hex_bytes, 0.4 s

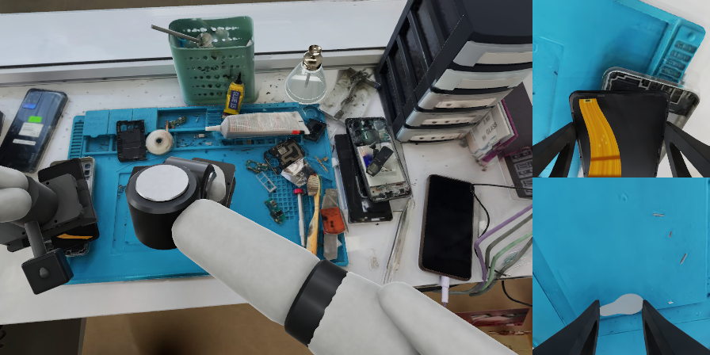R -74 553 165, 0 100 -2, 18 2 98, 34. L -290 538 140, 0 100 1, -92 0 -39, 69. Camera 568, 2 92 38, 100 -2 0

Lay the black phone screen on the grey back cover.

8007FC809800800800B9B7FF7E77FC80C804804571
